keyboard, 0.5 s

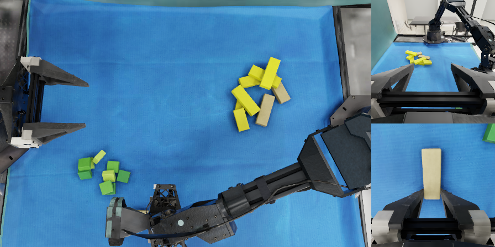R -44 784 -41, -18 98 2, 2 -2 100, 28. L -173 523 159, 99 10 0, 0 -1 -100, 68. Camera 801, 2 97 23, 100 -2 0

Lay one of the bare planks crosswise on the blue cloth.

R> s1 x13
